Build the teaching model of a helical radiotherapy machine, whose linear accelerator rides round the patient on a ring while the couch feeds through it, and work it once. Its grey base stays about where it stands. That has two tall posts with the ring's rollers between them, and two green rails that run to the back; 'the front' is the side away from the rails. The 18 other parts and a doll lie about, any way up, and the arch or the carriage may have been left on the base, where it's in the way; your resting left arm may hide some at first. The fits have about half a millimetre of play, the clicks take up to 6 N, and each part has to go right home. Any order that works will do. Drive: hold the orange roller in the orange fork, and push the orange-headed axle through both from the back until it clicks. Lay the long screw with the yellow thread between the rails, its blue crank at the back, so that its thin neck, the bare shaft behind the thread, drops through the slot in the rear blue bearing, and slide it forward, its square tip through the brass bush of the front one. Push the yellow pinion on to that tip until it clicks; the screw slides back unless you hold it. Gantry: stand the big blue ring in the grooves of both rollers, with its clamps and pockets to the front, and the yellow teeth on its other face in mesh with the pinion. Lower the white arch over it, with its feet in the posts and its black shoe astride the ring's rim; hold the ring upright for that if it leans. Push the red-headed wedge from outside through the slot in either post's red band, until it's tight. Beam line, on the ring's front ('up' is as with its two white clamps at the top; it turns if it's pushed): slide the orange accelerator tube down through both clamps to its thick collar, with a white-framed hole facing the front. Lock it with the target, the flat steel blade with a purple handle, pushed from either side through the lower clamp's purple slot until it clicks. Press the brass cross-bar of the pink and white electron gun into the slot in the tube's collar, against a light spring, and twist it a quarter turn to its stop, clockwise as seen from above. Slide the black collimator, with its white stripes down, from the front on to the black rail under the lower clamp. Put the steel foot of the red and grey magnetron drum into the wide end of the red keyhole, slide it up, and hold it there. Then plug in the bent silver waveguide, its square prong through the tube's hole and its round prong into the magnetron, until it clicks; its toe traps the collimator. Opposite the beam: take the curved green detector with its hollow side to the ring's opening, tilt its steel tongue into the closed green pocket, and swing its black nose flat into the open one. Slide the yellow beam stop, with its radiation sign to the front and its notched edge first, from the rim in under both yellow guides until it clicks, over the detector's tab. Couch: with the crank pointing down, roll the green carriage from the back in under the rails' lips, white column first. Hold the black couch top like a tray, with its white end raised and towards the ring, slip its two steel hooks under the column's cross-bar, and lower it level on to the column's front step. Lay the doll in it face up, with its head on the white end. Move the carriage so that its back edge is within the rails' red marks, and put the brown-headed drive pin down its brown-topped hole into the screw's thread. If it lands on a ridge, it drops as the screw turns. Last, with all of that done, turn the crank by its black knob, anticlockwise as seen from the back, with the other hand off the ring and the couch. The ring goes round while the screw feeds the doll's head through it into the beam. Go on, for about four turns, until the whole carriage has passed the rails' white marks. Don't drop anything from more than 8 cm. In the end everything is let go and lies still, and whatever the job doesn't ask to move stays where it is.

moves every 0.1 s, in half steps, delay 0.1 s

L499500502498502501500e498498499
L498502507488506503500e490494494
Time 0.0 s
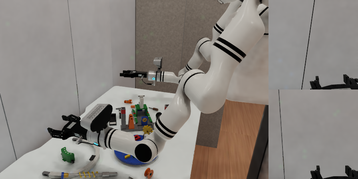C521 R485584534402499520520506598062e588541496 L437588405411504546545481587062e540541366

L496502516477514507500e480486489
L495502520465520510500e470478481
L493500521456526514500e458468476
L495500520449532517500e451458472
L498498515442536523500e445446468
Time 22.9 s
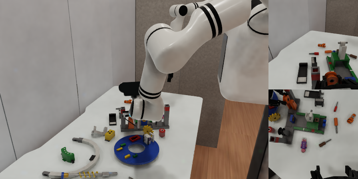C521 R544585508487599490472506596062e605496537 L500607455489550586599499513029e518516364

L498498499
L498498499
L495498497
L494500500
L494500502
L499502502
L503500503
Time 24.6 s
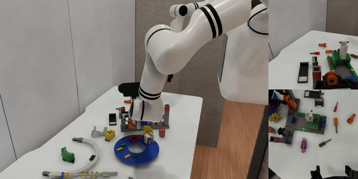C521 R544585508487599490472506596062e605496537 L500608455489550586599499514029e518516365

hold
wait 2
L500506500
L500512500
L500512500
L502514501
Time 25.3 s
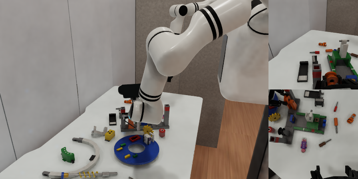C521 R544585508487599490472506596062e605496537 L500609455489550586599499514029e519518366

L500514500
L502514499
L501506502
hold
hold
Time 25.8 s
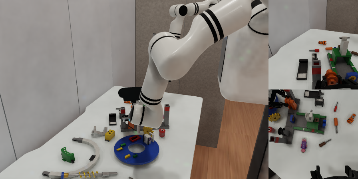C521 R544585508487599490472506596062e605496537 L500611455489550586599499514029e520520367

hold
R480490503500498506461
R462480505499496511461
R445502505499498513473
R439530505499498511492
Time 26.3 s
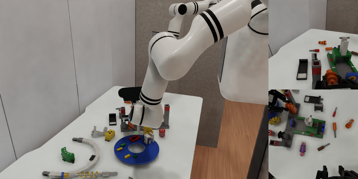C521 R539583509483598489470505595028e604497536 L500611455489550586599499514029e520520367

R442544500498496509500
R441546498498498509500
R441548498498498509500
R443546497496498509500
R445548497496498509500
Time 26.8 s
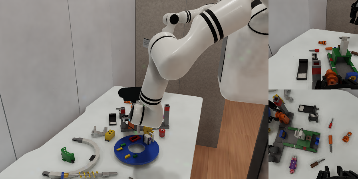C521 R525594510475596488467503594024e598505533 L500611455489550586599499513029e520520367

R445552497498498509500
R449550496498498509500
R455546494498498509500
R463542496500498506500
R469536494499498504500
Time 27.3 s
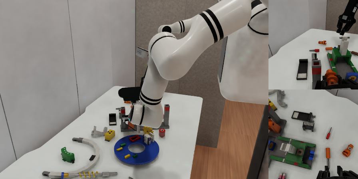C521 R513605511468594487465501594024e592514528 L500611455489550586599499513029e520520367

R477522494
R486520494499500502500
R486520496
R489522497
R491518496499500502500
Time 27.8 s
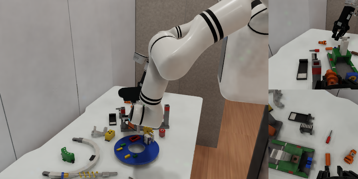C521 R508611510466593487464500593024e589518524 L500611455489550586599499513029e520520367

R492512494
R497514497
R496514499
R495514497
R495510495
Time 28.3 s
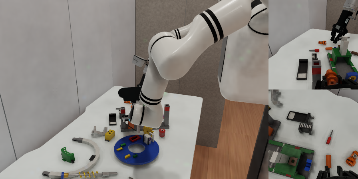C521 R507615510465593486464500593024e588520522 L500611455489550586599499513029e520520367

R497506497
hold
hold
hold
R490512494
R483526492500502500500
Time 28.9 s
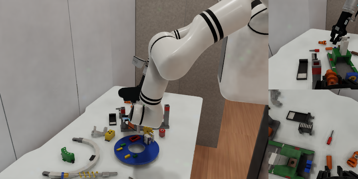C521 R506617510465593487464500593024e587521521 L500611455489550586599499513029e520520367

R485528490
R490524488
R492520492
R492516494
R493514496
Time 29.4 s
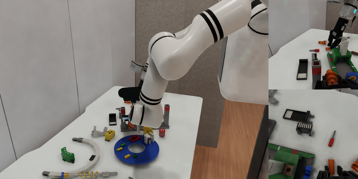C521 R503623509465593487465500594024e583523517 L500611455489550586599499513029e520520367

R495512495
R495506495500502500476
R497502497500500500476
R498500501501500502488
R500500500500500500488
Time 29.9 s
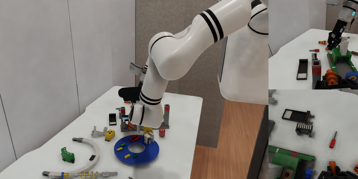C521 R502624508464592487465500594013e582524515 L500611455489550586599499513029e520520367

R502500499500500500488
R502482501
R500464500
R499442504
R502430506
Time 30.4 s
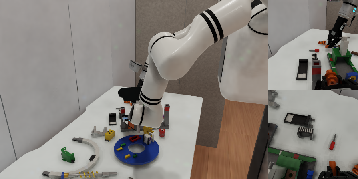C521 R502618507464592486466501594013e583522518 L500611455489550586599499513029e520520367

R502454508
R503484510
R503498503
hold
hold
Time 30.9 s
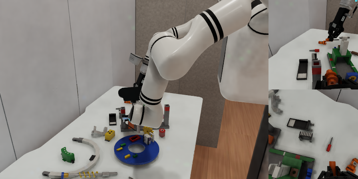C521 R502612508464592487465500594013e585517522 L500611455489550586599499513029e520520367

R502470499498504501490
R504438499498508499490
R501406498498518501490
R499390496496528501490
R495388491496530501490
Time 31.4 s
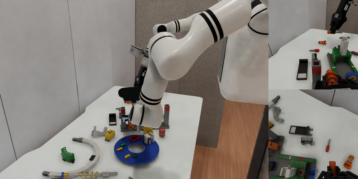C521 R503596506463592488480505598013e586511526 L500611455489550586599499513029e520520367

R495394491496532501490
R495402483496532501490
R494410479496534501490
R493424475495534504490
R492432473495532504490
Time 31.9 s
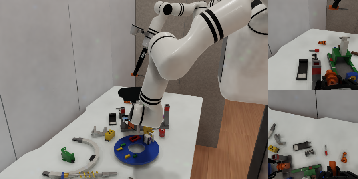C521 R503573501460592495513511598013e584500528 L500611455489550586599499513029e520520367

R494446473494532502490
R489450470493532504490
R491464467493532504490
R492472465493532504490
R494484462491532505490
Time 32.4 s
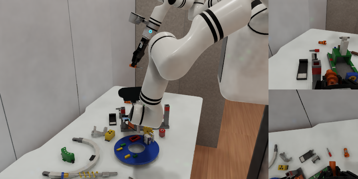C521 R501563495458591502545519588013e578496525 L500611455489550586599499513029e520520367

R494492462491532507490
R494506462491532505490
R493514460491530505490
R493526460491530505490
R495534460491530507490
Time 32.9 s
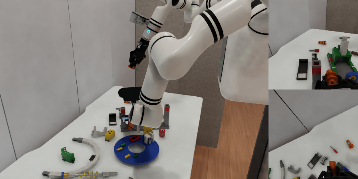C521 R499564487455589508569529567013e571500519 L500611455489550586599499513029e520520367

R495546460490532507490
R495554460490532507490
R497564466489530505490
R498572469489528505490
R497554476491520505490
